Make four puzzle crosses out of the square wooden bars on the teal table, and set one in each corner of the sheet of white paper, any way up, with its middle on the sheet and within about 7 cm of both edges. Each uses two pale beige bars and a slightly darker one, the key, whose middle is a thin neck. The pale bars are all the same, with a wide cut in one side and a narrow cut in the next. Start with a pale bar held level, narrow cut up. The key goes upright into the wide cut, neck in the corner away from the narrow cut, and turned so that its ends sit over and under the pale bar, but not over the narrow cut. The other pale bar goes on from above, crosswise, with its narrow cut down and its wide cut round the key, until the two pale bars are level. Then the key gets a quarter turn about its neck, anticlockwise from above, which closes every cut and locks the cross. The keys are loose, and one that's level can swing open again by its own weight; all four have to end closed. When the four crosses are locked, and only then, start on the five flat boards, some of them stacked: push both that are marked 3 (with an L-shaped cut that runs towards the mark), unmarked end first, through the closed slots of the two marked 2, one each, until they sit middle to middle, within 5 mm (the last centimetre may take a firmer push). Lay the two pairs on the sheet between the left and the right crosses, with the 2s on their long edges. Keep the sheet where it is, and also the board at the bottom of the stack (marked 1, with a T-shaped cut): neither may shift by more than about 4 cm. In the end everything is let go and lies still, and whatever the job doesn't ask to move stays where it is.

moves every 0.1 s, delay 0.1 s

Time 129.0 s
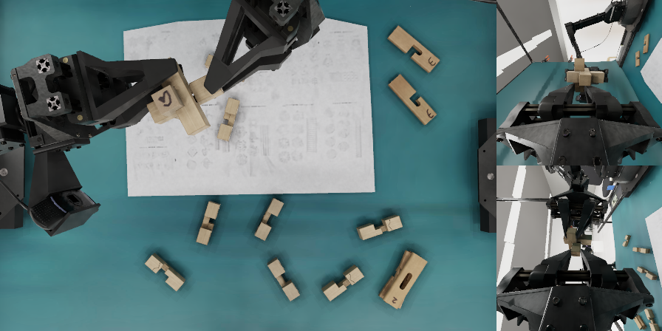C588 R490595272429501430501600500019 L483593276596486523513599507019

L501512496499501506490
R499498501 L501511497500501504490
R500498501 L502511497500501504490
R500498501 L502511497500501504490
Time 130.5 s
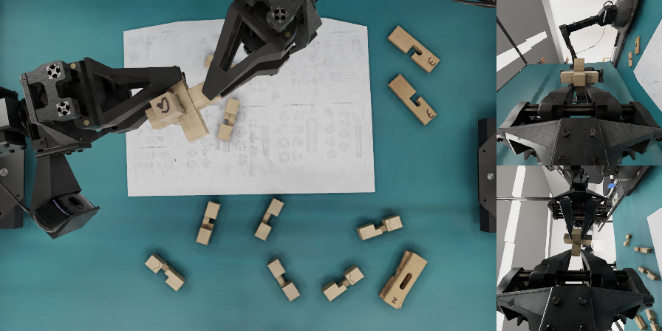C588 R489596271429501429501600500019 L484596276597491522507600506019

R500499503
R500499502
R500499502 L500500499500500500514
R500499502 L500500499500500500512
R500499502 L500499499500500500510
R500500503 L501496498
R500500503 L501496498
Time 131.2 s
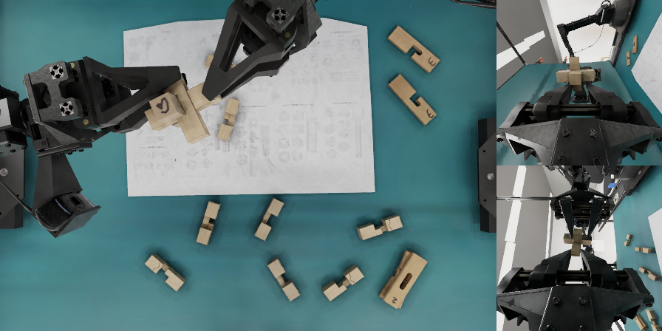C588 R489595271429500429501600499019 L483598276597493523506600506030

R500500503 L501497498
R500500503 L484497491497502498500
R500500503 L466497484493504498500
R500500503 L467490472476509498500
R501500502 L477482463462515498500
R500501502 L485480463453514500506
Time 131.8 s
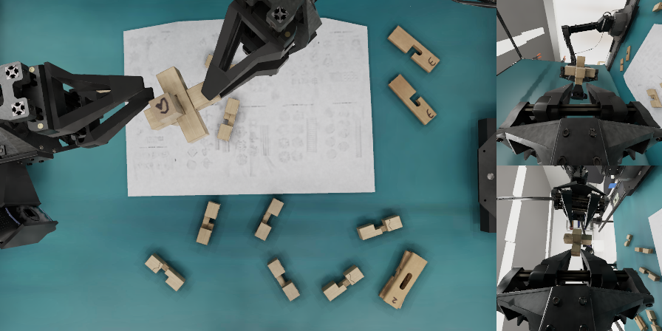C588 R489595271429500429501600499019 L473596269599497515506597478030

R500501501 L487479469452511503506
R501502501498506502490 L492479479452504505500
R503503501497512504490 L495481488454498508500
R504504500497515504490 L503484498454491510500
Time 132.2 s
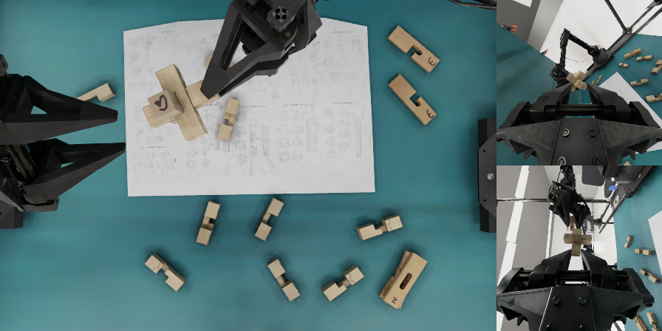C588 R489595272425497434498600498019 L469592262599513507496566425035

R505503498497514504490 L508486503453485511500
R503503496498508502490 L513487512458478510500
R503504495498503500490 L516487518463474509500
R502504496 L520490520476478505500
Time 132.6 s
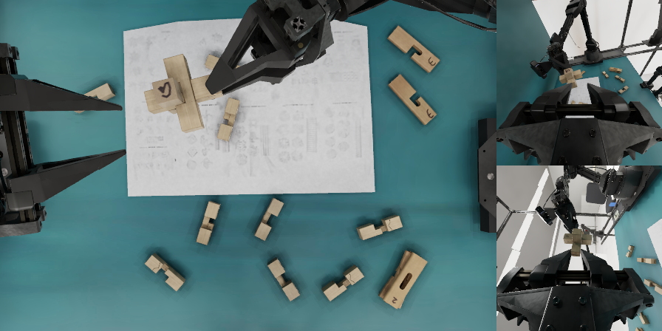C588 R490596273417493444494600497019 L472590263593533514509518402035

R502504496 L523494518485484502500
R502503496 L517495510494492500500
R502503496 L509493504
R502502496 L504491502
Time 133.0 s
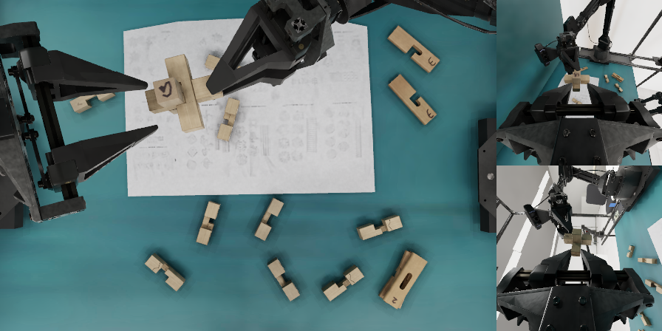C588 R490596272417493445494600496019 L478591268588542524527499404035

R501502497 L503491501
L503491500
L502491500
L501493500
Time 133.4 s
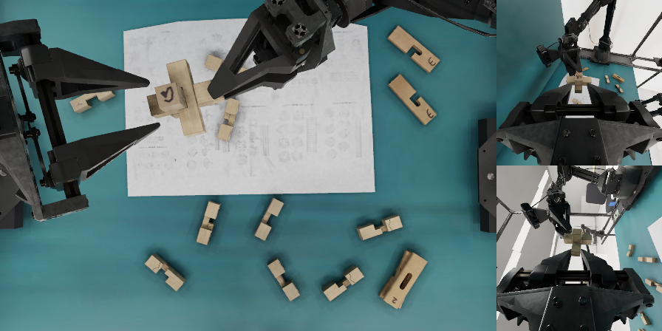C588 R490596272417493444494600496019 L478590268588541524527499404035

L501497500
hold
hold
hold
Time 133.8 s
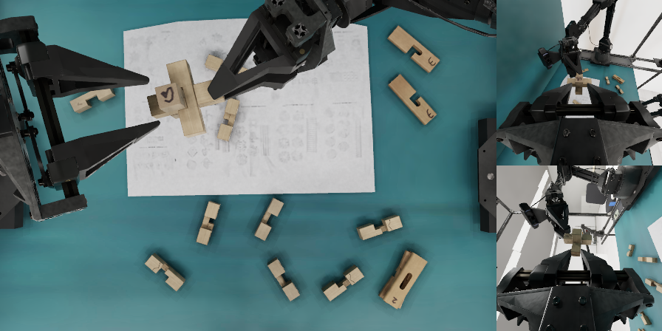C588 R490596272417493444494600496019 L478589269588540524527500404035

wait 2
L503501501500504500500
L505501503499506500500
L508503506499504500500
L511503507
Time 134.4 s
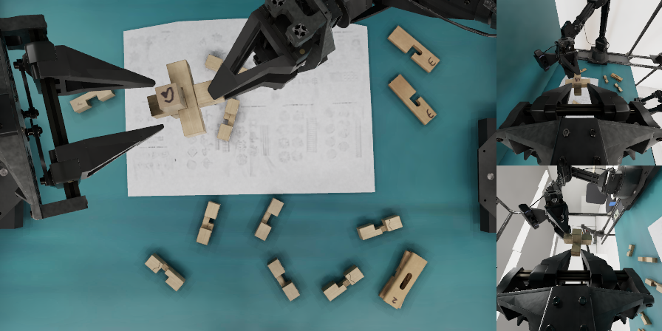C588 R490596271417493444494600496019 L480589269589541520521501402035

L511504504
L509503503
L505502504
L503501503
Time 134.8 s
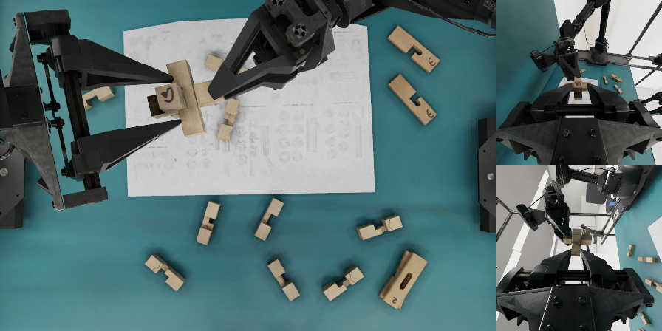C588 R490596271417493444494600496019 L483591269589541519521499402035

L501500502
L500499502
L500499502
L500499502
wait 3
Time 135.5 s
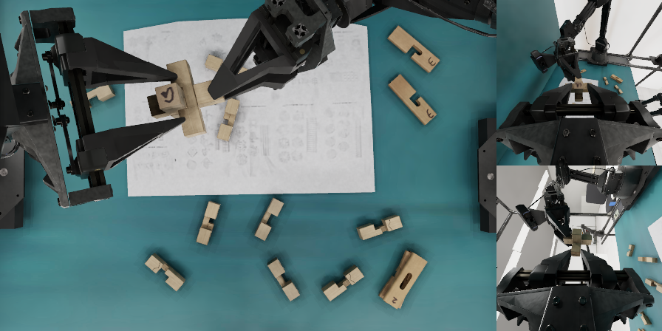C588 R490596271417493444494600496019 L484591270589541519521500402035

hold
hold
L500500501500500500465
L500500500500500500465
L500500500500500500478
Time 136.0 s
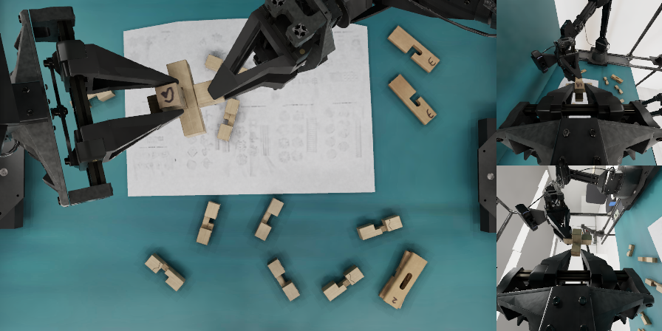C588 R490596271417493444494600496019 L484591270589541519521499402021

L500500500500500500482
L500500499500500500482
L500500499499500500482
L500501499499499500490
L500502499
L500502499500491500490
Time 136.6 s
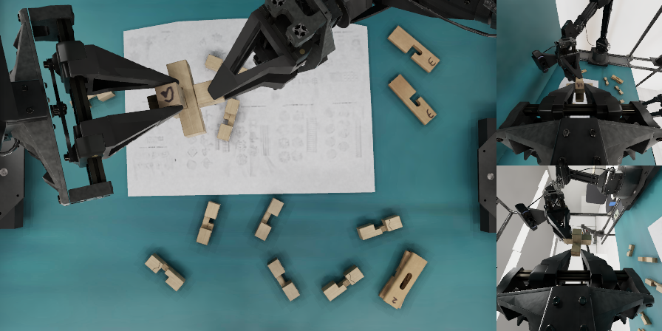C588 R490596271417493444494600496019 L484591270589540520522499402019

L501502498500485500490
L502500498502475501490
L502500499504468502490
L502499500504461501490
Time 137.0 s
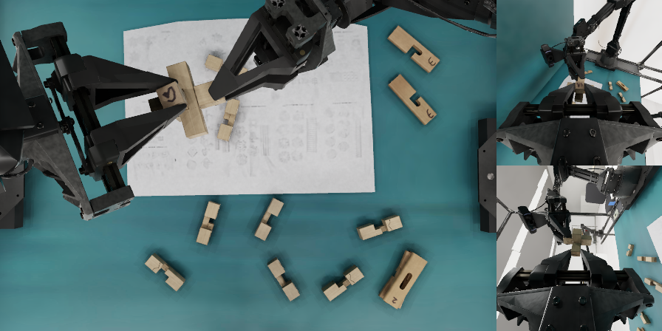C588 R490597271417493444495600496019 L484591270582542538544495410019

L501500500504457501490
L501499501503454501490
R500498501 L501500501501454502490
R499498500 L500500501500454501490
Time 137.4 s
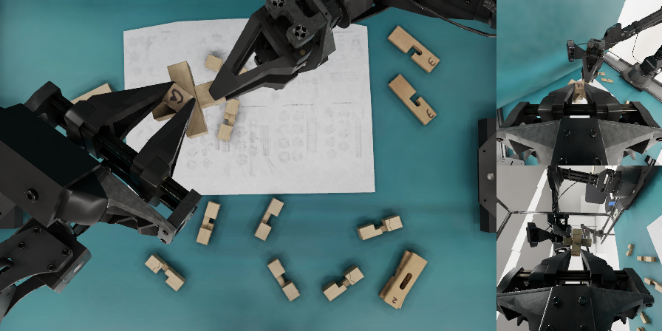C588 R490597272417493444495600496019 L485591271545542579587498451019

L500499500500454500490
R499498499 L500500500500457500490
R499498499 L500499500500461500490
L500499500500469500490
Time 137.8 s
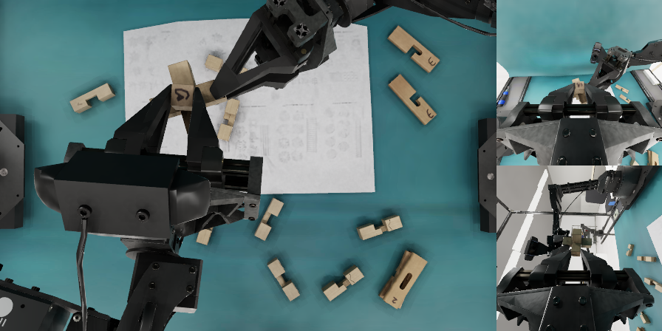C588 R491597272417493444495600496019 L485591271498542591600499503019

R499498499 L500499500500475499490
L499500500500486499490
R499498499 L499500499500494499490
hold
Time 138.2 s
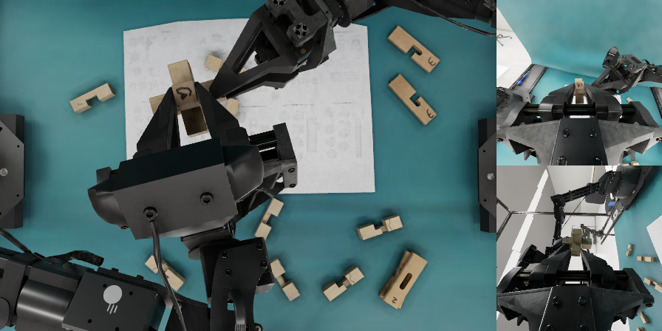C588 R490597272417493444495600496019 L485591272479542588597499524019

R499498499
hold
R499498499
R499498499
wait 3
R500498499
R500498499
hold
L499499499
L498499500
R499499499500500501517
R499499499500500501517 L498499500
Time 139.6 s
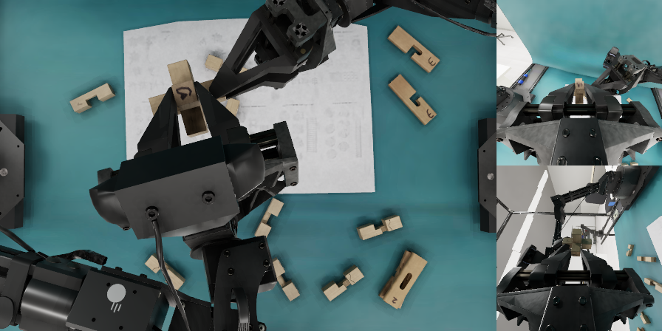C588 R490597272417493444495600496020 L485591272478543588597499525019

R500498499500500501513
R501502500 L496497500
R502503502 L496498500
R501503502 L496497500
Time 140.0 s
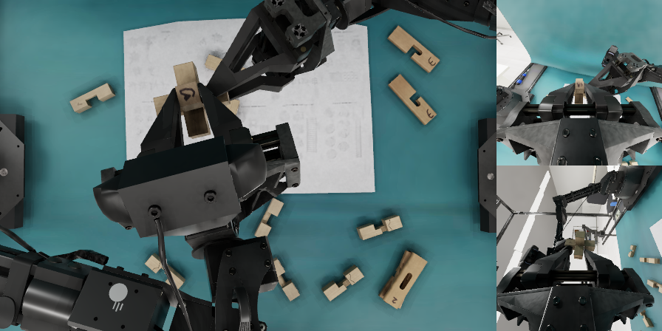C588 R490596271417492445493600495034 L486592271479543588597499524019

R501502501 L496496500
R518504510500499498500 L497496500
R535506517498497495500 L498496500
R538518492492491479500 L498496500
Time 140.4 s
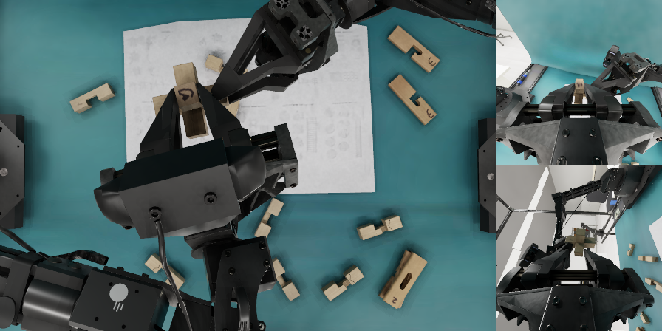C588 R493596271418493443494600496034 L485592271479542588597499524019

R531529459486484464500 L499497500
R526536431486481454506 L486501504500497499490
R527539421489481450506 L474505508500494500490
R532541427494487448500 L465514525499488501490
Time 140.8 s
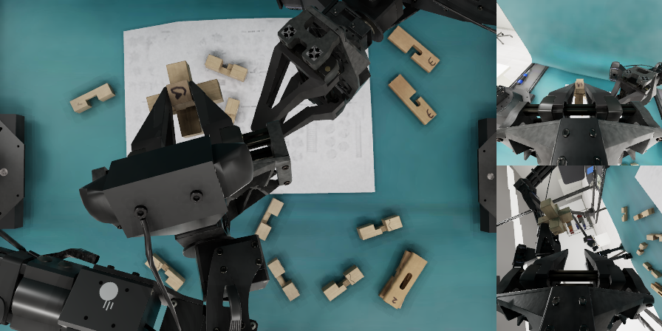C588 R504605255435517426544588481040 L481592272477542588596498526019

R535543434497491447500 L462520540499483501490
R537545443503497447500 L465534549498481502490
R538547448507500446500 L468542547498482502490
R538551455512505448500 L473552539498485502490
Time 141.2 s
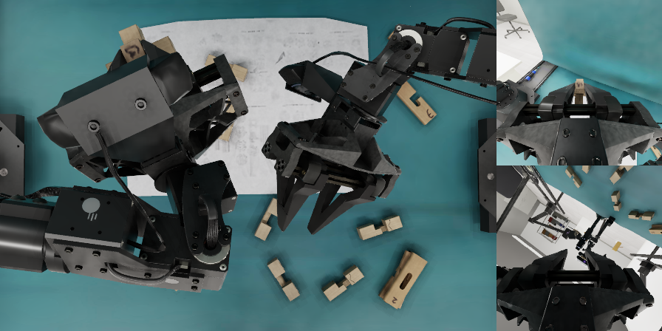C588 R514616235459546421586548483040 L471600285462543582590498543019

R537553461516508449500 L476556533498486502490
R535555467522514453500 L480561528498488502490
R532556471527517456500 L482566527498489503490
R526557474532521464500 L483569525498490504490
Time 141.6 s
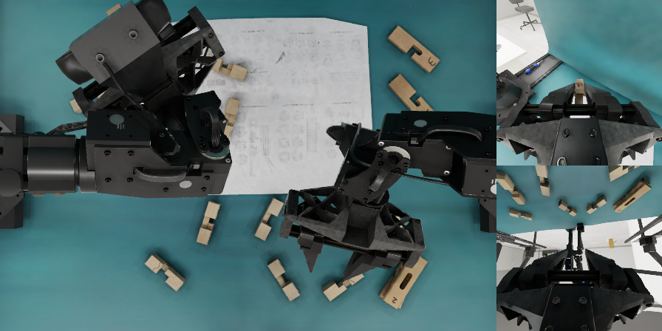C588 R526632220488575435596492473040 L463617296450544574582497557019

R521558476535523470500 L482570524498490504490
R514555476537526480500 L483571522498491503490
R510553475537526488500 L483572520498491503490
R504544475533523498500 L487564514498494504490
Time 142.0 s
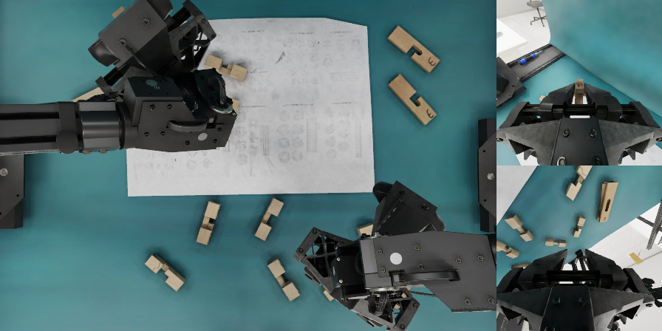C588 R533649211505595471575477438040 L458638305442545568575497566019

R501537475528520504500 L491556508498496504490
R500524486517511504500 L494540503498498503490
R499514496508504502500 L495527501498499503490
R498509504504501500500 L495518500499499503490
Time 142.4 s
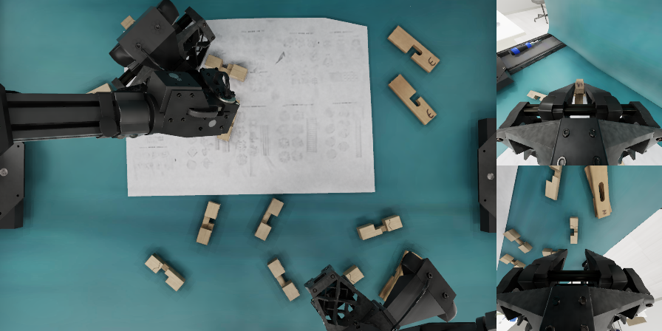C588 R534658202501600497560497420040 L457653307439545566573498569019

R498508505 L495516500499499503490
R500508504 L495514500499499503490
R500508504 L495513500499499503490
R500506503 L495511500499499503490
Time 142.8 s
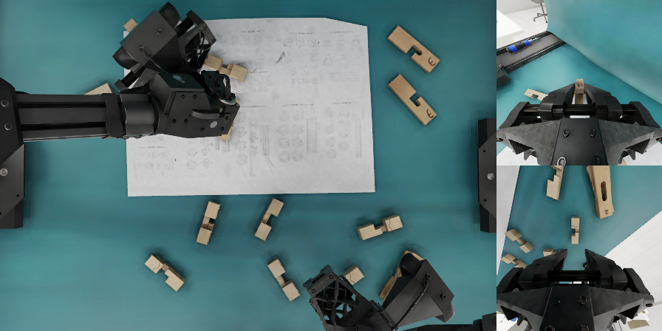C588 R533659203500600499560499420040 L457656308439545566573498568019

R500504502 L495510500499499503490
R500502502 L495509500499499503490
R500501502 L494508500499499503490
L494508500499499503490
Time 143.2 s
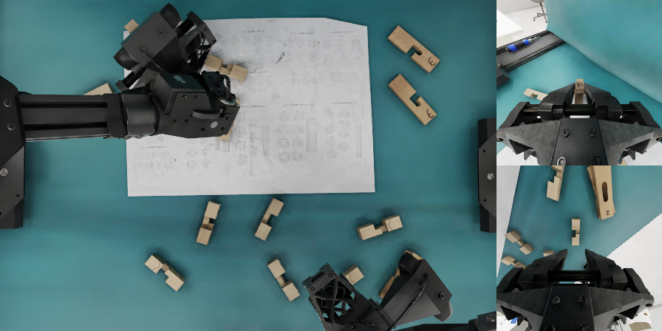C588 R533660203501600500560499420040 L457657308440545566573498568019

L495508500499498503490
L496506500
L497503500
hold
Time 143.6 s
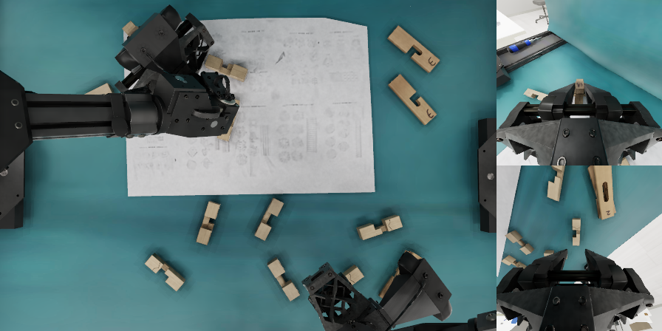C588 R533660203501600500559499420040 L456658308438544565572500569019

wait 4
L500501500500500500516
L500501500500500500516
L501501500500500500513
hold
